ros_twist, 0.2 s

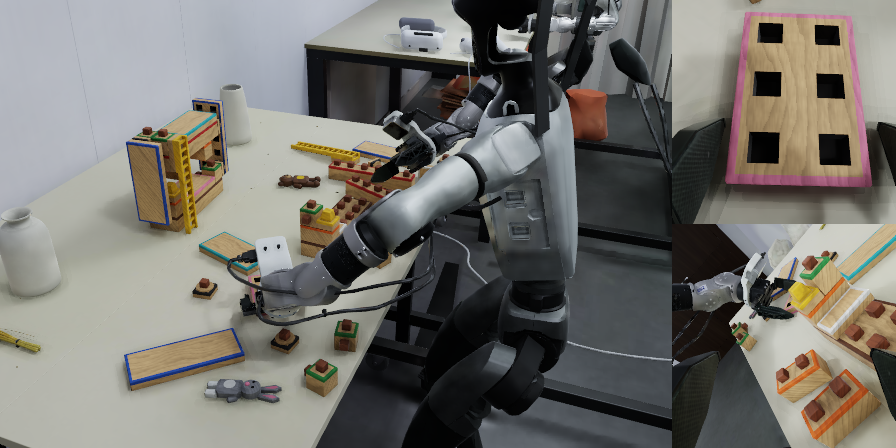R 226 -73 121, 40 91 -11, 65 -36 -67, 78. L 316 230 11, 43 -63 -64, -81 -58 3, 81. Camera -87 1000 638, 31 -81 -49, -93 -36 0

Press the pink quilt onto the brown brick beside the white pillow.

right_twist: {linear: {x: -0.062, y: 0.189, z: 0.000}, angular: {x: 1.16, y: 0.04, z: -0.50}}
right_gripper: {position: 0.080}
left_twist: {linear: {x: -0.001, y: -0.001, z: 0.002}, angular: {x: 0.03, y: 0.00, z: 0.01}}
left_gripper: {position: 0.041}
